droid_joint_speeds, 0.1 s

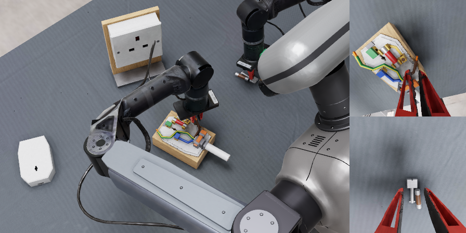R joints 22 140 -71 -9 -89 -119, 368 -236 38, -21 -3 -98, -17 99 1, 31. L joints -28 166 -68 14 88 -77, 351 29 98, -3 -6 -100, -35 -93 7, 12. Camera -28 461 1132, 36 -33 -87, -68 -73 0

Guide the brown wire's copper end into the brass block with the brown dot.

[0.00, 0.00, 0.00, 0.00, 0.00, 0.00, 0.70, 0.00, -0.02, 0.01, -0.01, -0.01, -0.01, 0.88]
